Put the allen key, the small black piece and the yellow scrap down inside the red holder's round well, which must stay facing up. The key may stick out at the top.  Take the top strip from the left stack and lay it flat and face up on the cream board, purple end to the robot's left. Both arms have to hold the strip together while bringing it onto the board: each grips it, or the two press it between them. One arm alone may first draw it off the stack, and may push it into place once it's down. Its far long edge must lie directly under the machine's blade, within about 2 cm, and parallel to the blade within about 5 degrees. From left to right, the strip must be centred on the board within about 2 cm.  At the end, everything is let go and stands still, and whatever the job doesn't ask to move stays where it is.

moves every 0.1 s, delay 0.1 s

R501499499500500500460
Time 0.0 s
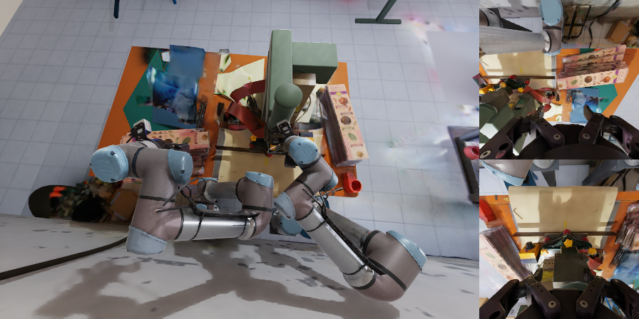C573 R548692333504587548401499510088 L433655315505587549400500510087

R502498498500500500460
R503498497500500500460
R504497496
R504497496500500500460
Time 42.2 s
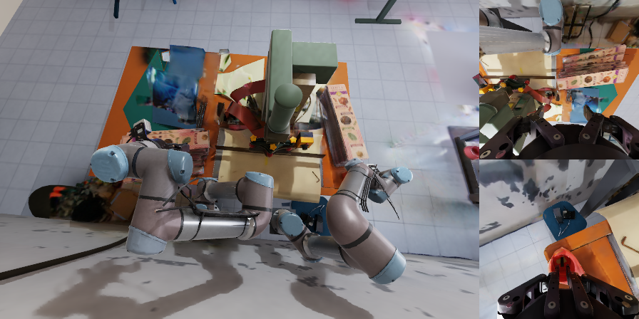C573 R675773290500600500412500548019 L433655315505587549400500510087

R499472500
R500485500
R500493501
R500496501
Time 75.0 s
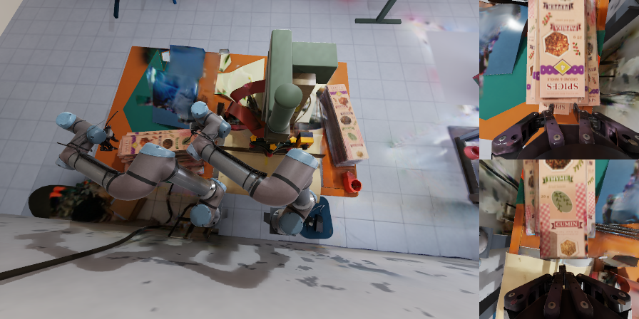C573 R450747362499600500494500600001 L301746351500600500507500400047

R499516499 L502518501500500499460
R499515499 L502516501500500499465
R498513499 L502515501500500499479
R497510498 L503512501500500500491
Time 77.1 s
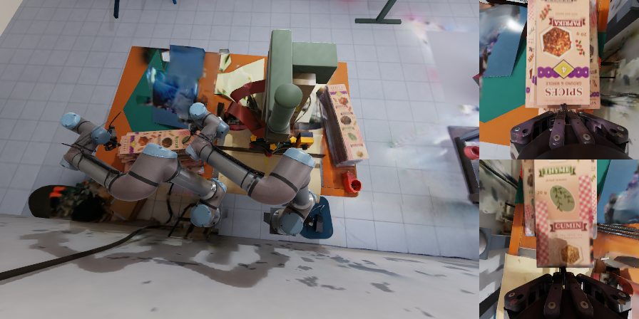C573 R448748361501600499494501600001 L304746351499600500507500400000

R498494499 L505499502
R497495499 L504500502
R497496499 L504501502
R497496499 L504501502
R497496499 L504501502
R501496495 L508501500
R506496491 L512501498
R510496487501501501500 L516501497500502499500
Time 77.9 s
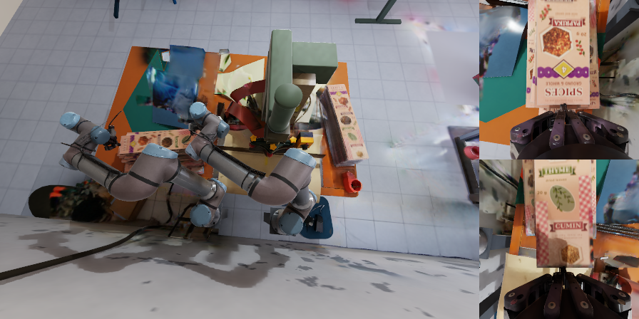C573 R449747361501600499494501600001 L305745351499600500507500400000

R513497484 L518501496
R514497482500502500500 L519501496
R515497482 L520501495500503499500
R515497481500502500500 L520501495
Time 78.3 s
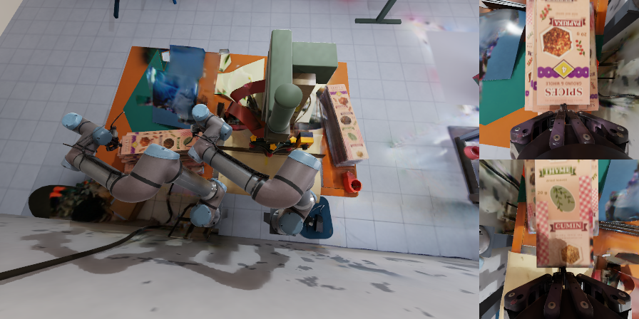C573 R452747358501600500495500600001 L308745350499600500506500400000

R511498485 L517501497
R511498485 L517501497
R512498485501502501500 L517501497500502499500
R513497484 L519501496
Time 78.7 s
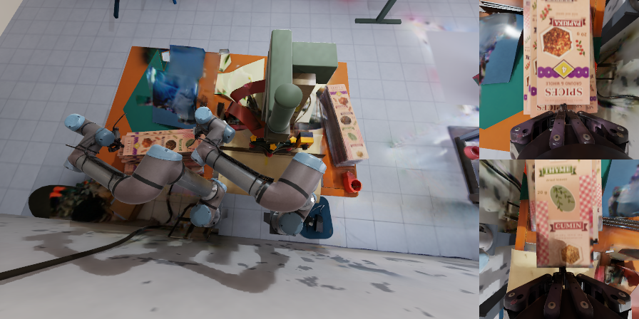C573 R456747354501600499496501600001 L312745348499600500504500400000

R514497483 L520501495500503499500
R515497482500502501500 L520501495500503499500
R515497482 L521501495500503499500
R515497481500502501500 L521502495500503499500
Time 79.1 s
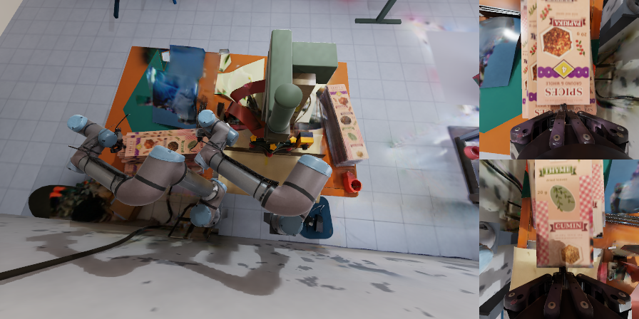C573 R460746350501600500498500600001 L315745347499600500503500400000

R512498484 L517502496
R512498484 L518502496
R512498484500502501500 L518501496500502499500
R513498483 L519501496
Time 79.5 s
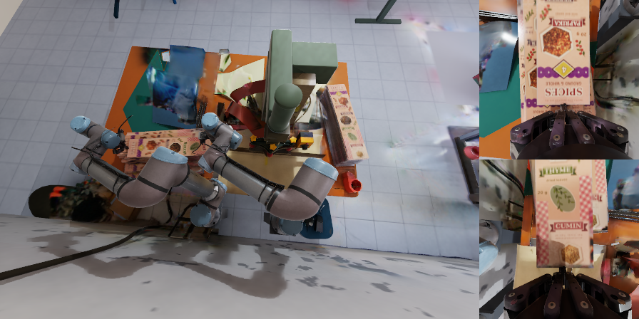C573 R463746347501600500500501600001 L319745345500600500501500400000

R514497482500502501500 L520501496500502499500
R515497482 L520501495500503499500
R515497482501502501500 L521501495
R515497481 L521501495500503499500
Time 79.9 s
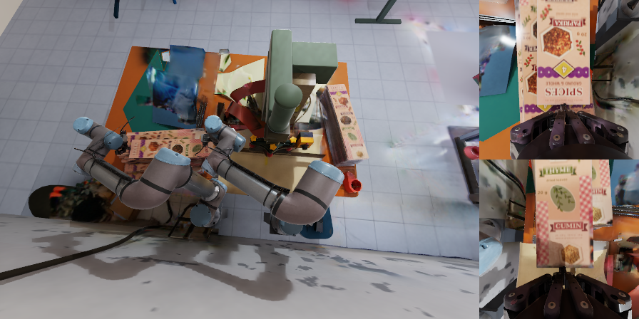C573 R467746343501600499501501600001 L323745344500600500499500400000

R512498485501502501500 L518501496
R512498485 L518502496
R512498485500502500500 L518502496500502499500
R513498484 L520502495
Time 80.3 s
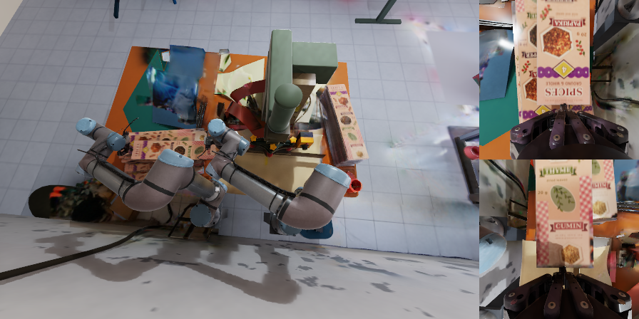C573 R471746339501600500503500600001 L327745342500600500498500400000

R514498483500502500500 L521502495500503499500
R515498482 L522502495
R516498481500502501500 L522502495500503499500
R516498481 L522502495500503499500
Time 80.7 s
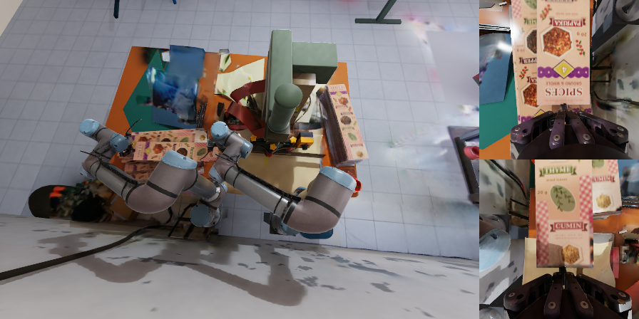C573 R475746335501600499504500600001 L331744341500600500496500400000

R512498485 L518502496
R512498485500502501500 L518501496
R512498485 L519501496500502499500
R514498484500503501500 L520502496
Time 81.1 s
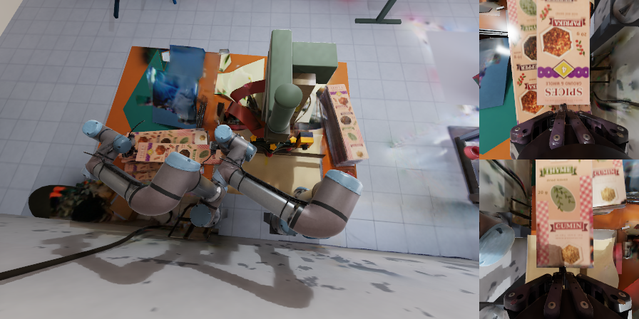C573 R479746331501600499506501600001 L335744340500600500494500400000

R515498484 L522502496500503499500
R516498483 L523502496500503499500
R517499483500502501500 L523502496500503499500
R517499482 L523502496500503499500
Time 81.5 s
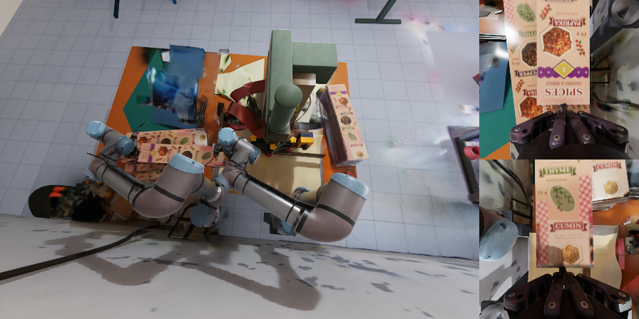C573 R483745328501600499508501600001 L339744338500600500493500400000

R514499484500502501500 L521503497
R514499485 L521503497
R515499485501502500500 L522503498500502499500
R516499485501502500500 L523503498
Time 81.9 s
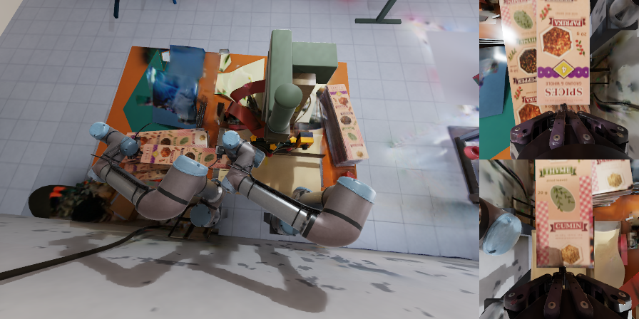C573 R487745324501600499510501600001 L343744337499600500491500400000

R517500485501502500500 L524503498499503499500
R518500485500503501500 L525503498499503499500
R518500485 L525504498499503499500
R518500485 L525504497500503499500
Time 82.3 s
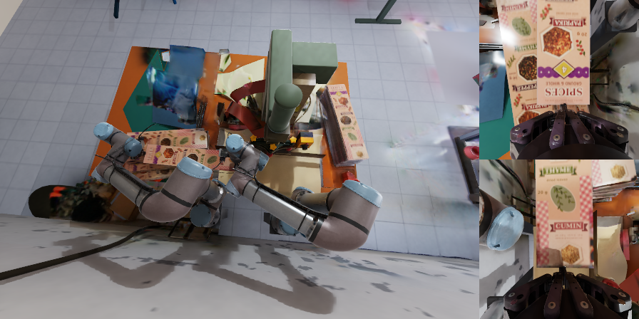C573 R491746320501600500511500599001 L348745337499600500489500401000

R514499487500502501500 L521504498
R515501489 L522503497
R516502491 L523502496
R518504491500501502500 L524501495500501500500
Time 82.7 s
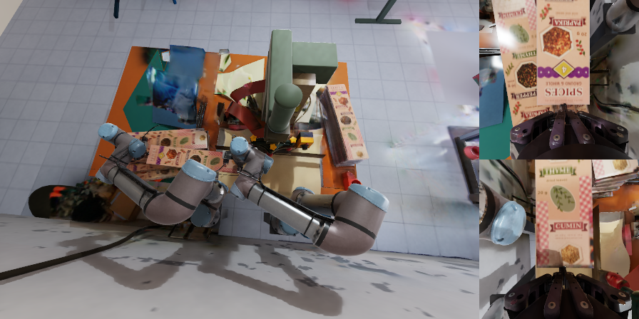C573 R495746317501600499513500599001 L352745336499600500487500401000

R519505492 L526500495
R520505493 L526500494
R520505493501500503500 L526500494500500501500
R519505493501500503500 L525500494
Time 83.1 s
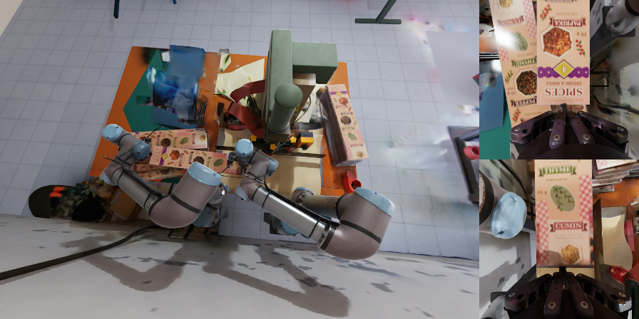C573 R500747315500600499514501599001 L357745334499600500487500401000

R519505494501499503500 L525500494
R520506495501499503500 L526500495500500501500
R520506496501499503500 L526500495
R520507496500499503500 L526500495500500501500
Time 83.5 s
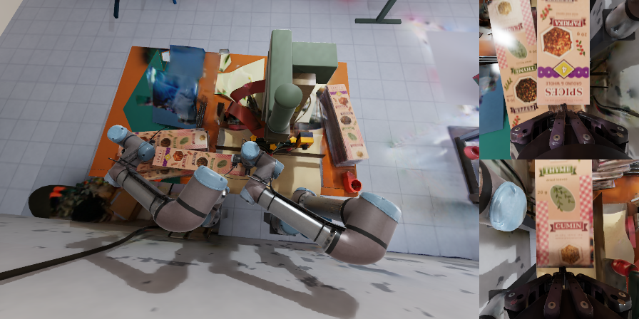C573 R506749314499600500514500599001 L363744333497600501487500401000

R520507496500500503500 L527501495
R521507496500500503500 L527501495500500501500
R521507497500500503500 L527501495
R516506497501500503500 L522501496500500501500
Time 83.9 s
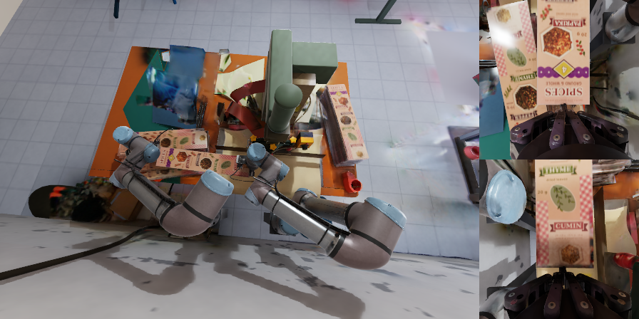C573 R511751313497600500513500599001 L368743332496600501487500401000

R516506498501499503500 L522501496
R516506498501499503500 L522501496499500501500
R518507499501499503500 L524501497
R519507499500499503500 L525501497499500501500
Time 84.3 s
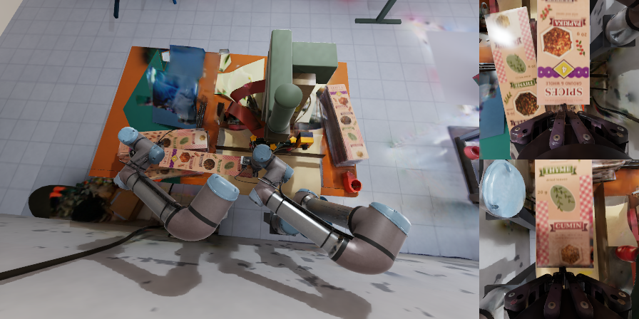C573 R516753312496600500513500599001 L373743331494600501487500401000

R520507499500500503500 L526502497500500501500
R521508499500500503500 L527502497
R521508499501500503500 L527502497500500501500
R516506499501500503500 L523502497
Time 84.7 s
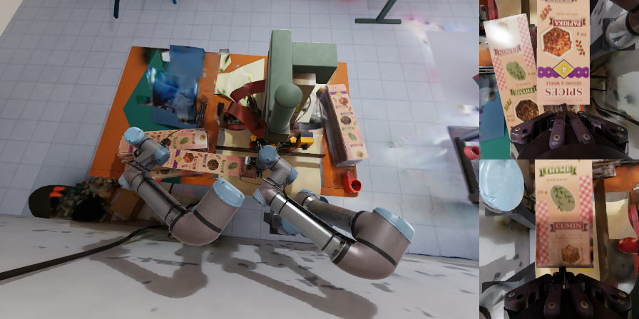C573 R521755312494600500513501599001 L378743330493600501488500401000

R516506499501499503500 L523502497500500501500
R517506499501499503500 L523502497
R518507499500499503500 L524502498500500501500
R519507500500499503500 L525501498
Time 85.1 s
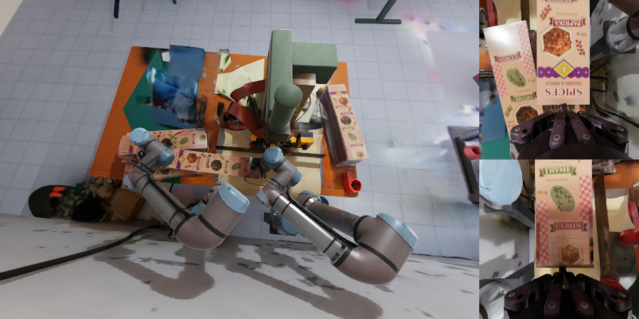C573 R526757311492600501513500599001 L383743329491600501488500401000

R520508500500499503500 L526501498500500502500
R520508500500500503500 L527501497
R521508499501500503500 L527502497
R516506499 L522502498
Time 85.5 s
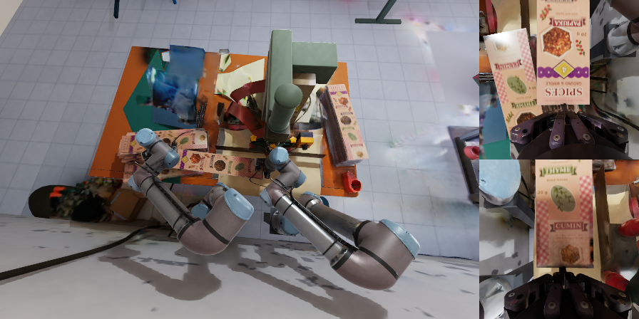C573 R531759311491600501512501599001 L389742328489599502488500401000

R516506499 L522502498500500501500
R516507499501499503500 L523502498
R518507500 L524502497
R519508500500499503500 L526502497499500501500
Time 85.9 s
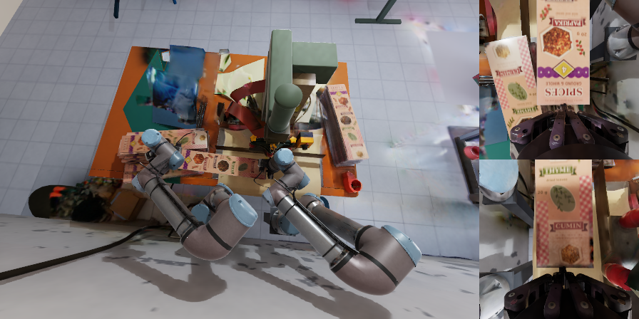C573 R536761311489599501512500599001 L394742328488599502488500401000

R520508500500499503500 L527502497499500501500
R521508500500499503500 L527502497499499501500
R521508500500500503500 L527502497500499501500
R516507499 L522502497
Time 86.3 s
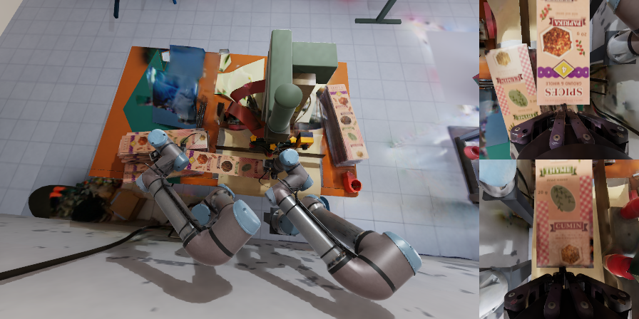C573 R541763311488599501512500599001 L399742327486599502488500401000

R516506499 L523503498
R517506498 L523503498500500500500
R519506498501500502500 L525504499
R520506498 L526504499499501500500
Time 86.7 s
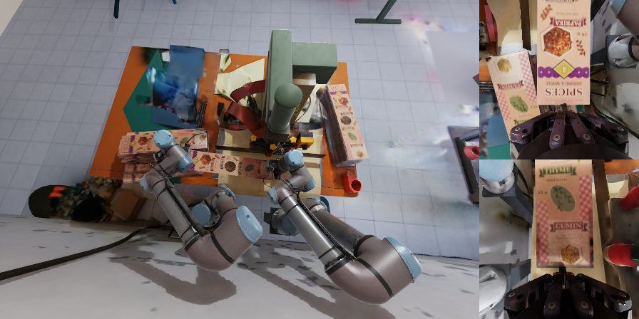C573 R546765310487599501512501599001 L404742327485599502489501401000

R521506498 L527504499
R521506498 L527504499
R521506498 L528505499499501500500
R517504499500500502500 L523504499
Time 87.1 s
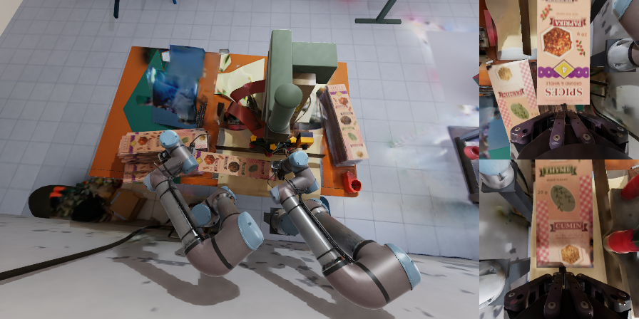C573 R551766310486599502512500599001 L410742327484599502489500401000

R517504499 L523505499
R518504498 L524505499
R519504498 L525506499
R521504498 L526506500500501500500
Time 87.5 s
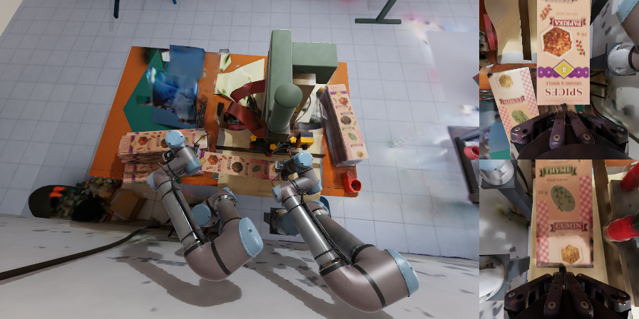C573 R556767310485599502512500599001 L415743327484599502488500401000

R521504497 L527506500
R521505497500501501500 L527506500
R521505497 L527506500
R517504498 L523506500
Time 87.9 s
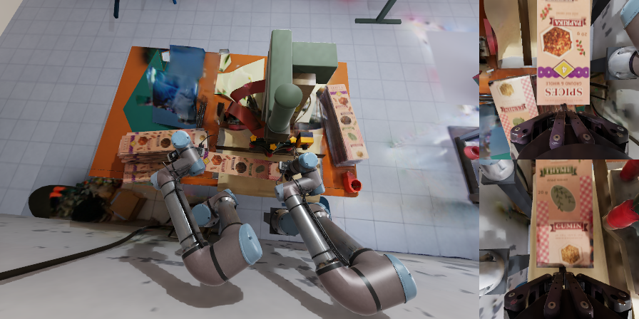C573 R562769309485599502513500599001 L421744327483599502488500401000

R517504498 L523506500
R518504498 L524506500
R519504498 L525506500
R520504498501500502500 L526506500499501499500
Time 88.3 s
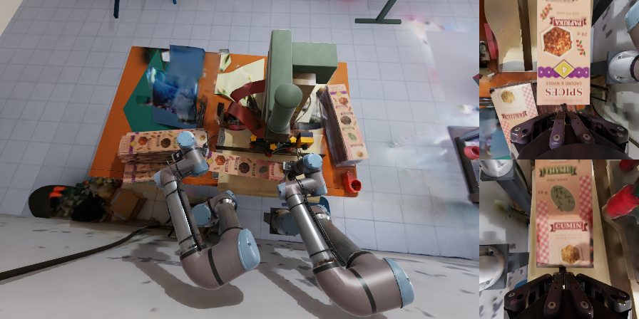C573 R567770308485599502513500599001 L426745327483598503488500401000

R521505498 L527506500
R521505497 L527506500
R521505497 L527506500499501500500
R521505497500501501500 L527508500
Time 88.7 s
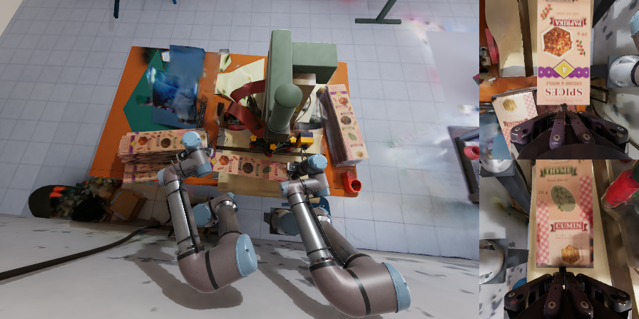C573 R571771308484599502513500599001 L431745327483598503487500401000

R521506497 L527510499
R521507498 L526511499500501499500
R520507498 L526512499
R520507498 L526512499
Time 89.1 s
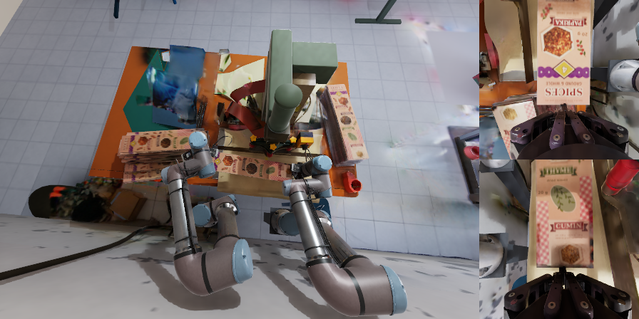C573 R578772307484599502514500599001 L437747327482598503487500401000

R520507499 L526512499
R520507499 L525512499
R519506500500500500500 L523515498499501498500
R517506500500500499500 L521518497
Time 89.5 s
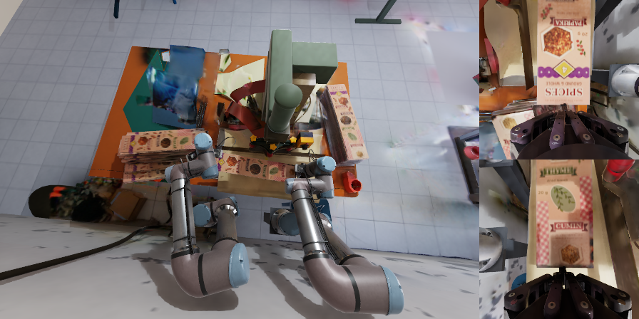C573 R583774306484599502514500599001 L443749327483598503486501401000

R516505501 L519520496499500497500
R516505501500499498500 L519522496499500496500
R516505501500499498500 L519522496499499496500
R515505501500499497500 L518523496499499496500
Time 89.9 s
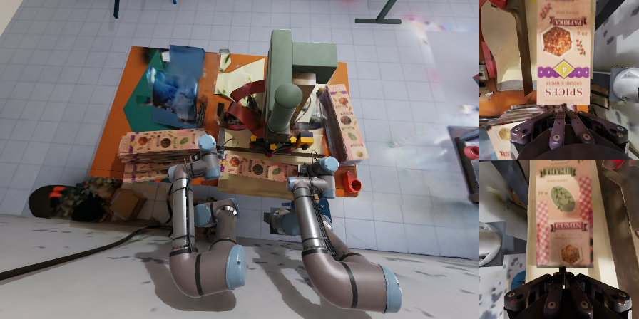C573 R587776306485599502514501599001 L446753326484599503486500401000

R515505501500499497500 L518523495499499496500
R512504501 L515519496499500496500
R511504502 L515519496499500496500
R511505502500499498500 L515519496499500496500
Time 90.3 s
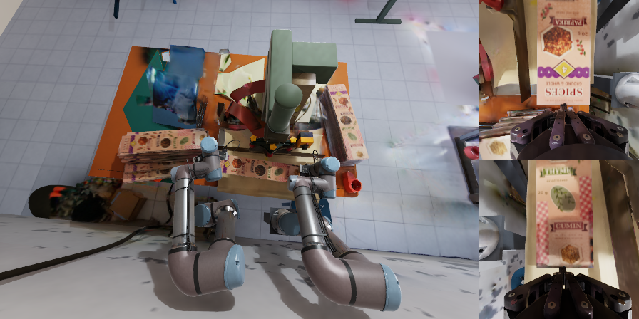C573 R591777306488599501514500599001 L450758325486599502487500401000

R511505502 L515521495499499496500
R512506501500498498500 L516522495499499496500
R512506501 L516523495499499496500
R513507501500498498500 L517523495499499496500
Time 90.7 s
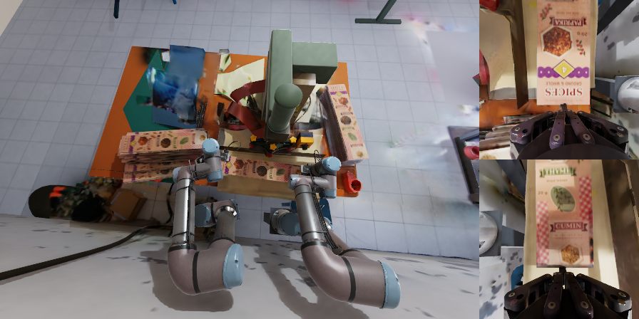C573 R595779306490599501513500599001 L452762324488599502488500401000

R513507501 L517524495499499496500
R511506501500499498500 L515521495499500496500
R510506501 L515521495499500496500
R510506501500499498500 L515521495500500496500
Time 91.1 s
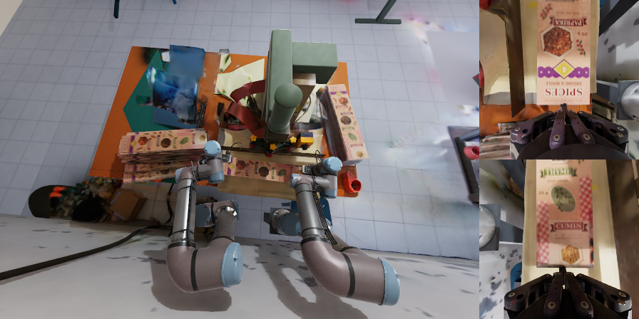C573 R598780306492600501512500599001 L455767323491600501489500401000

R511506501500499498500 L516521495500499496500
R512506501500499497500 L516522495500499496500
R512507501 L517522495499499496500
R512507501500499498500 L517522495499499496500
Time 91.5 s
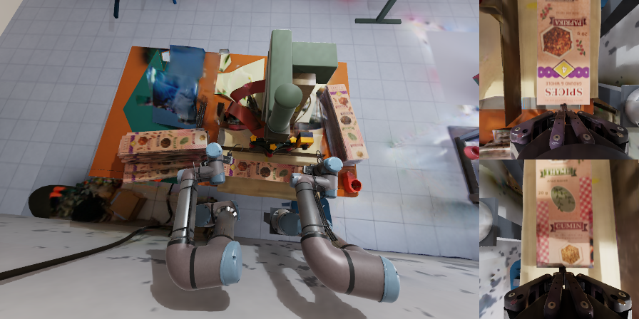C573 R601782306494600501511500599001 L458771322493600501489501401000

R511507501500499498500 L516522495499500496500
R508505500 L513518495499500497500
R507505501 L513517496
R507504500500499499500 L512515496499500497500
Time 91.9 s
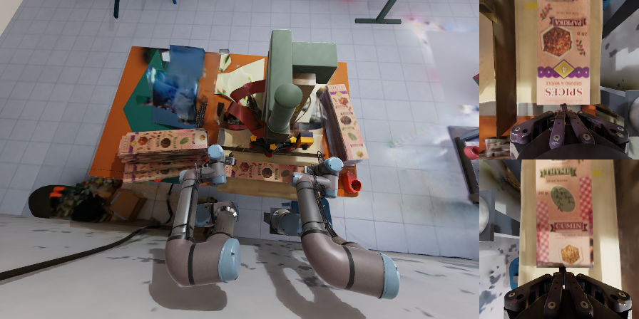C573 R604783306496600501511500599001 L461776321495600501490500401000

R507504500 L512515496
R506504501500499499500 L512514496499499497500
R506504501 L511514496
R505504501500499499500 L511513496
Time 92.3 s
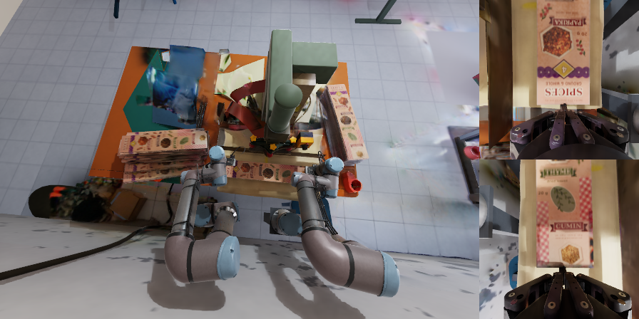C573 R606784306497600500510500599001 L463779321496600500490500400000

R504504501 L510512497
R504503500 L510511497500500497500
R503503500500499499500 L509510497
R503503500 L509509497
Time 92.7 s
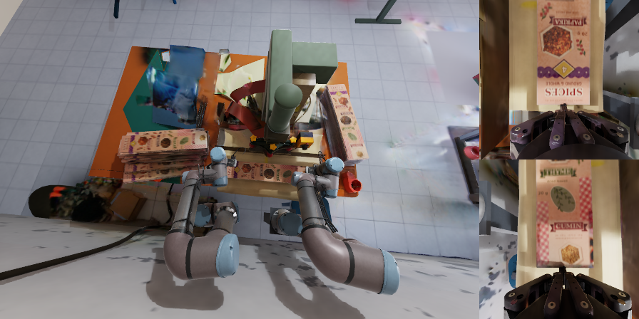C573 R608785306498600500510500600001 L464782320497600500491500400000

R502502500 L508508497
R502503500 L508507498
R501502499 L507507498
R501502500 L507506498
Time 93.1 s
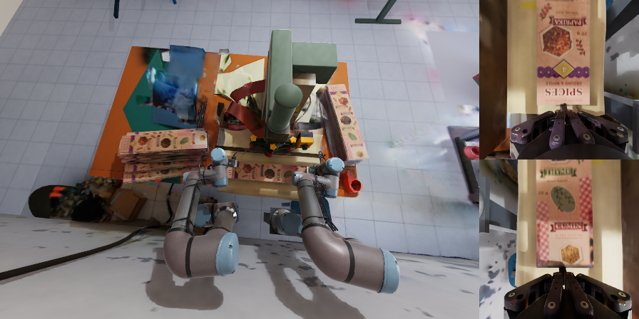C573 R609786306499600501509500600001 L465783320498600501491500400000

R500502500 L507506498
R500502500499500500500 L506506498
R500502500 L506506498499500498500
L506505498
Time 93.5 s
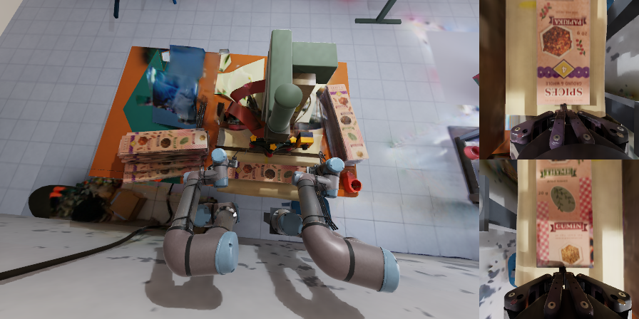C573 R610786306500600500509500600001 L466784320498600501491500400000

R500502500 L506505498
L506505498
R500501500500500500500 L506505498
R500501500 L506505498
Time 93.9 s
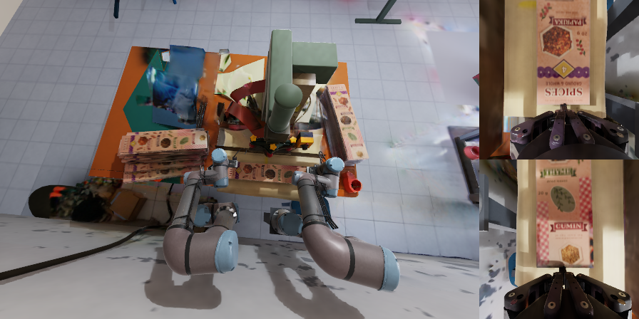C573 R610786306500600500509500600001 L467785319499600500491500400000

R500501500 L506505498
R500502500 L506505498500500498500
L506504498
L505504498
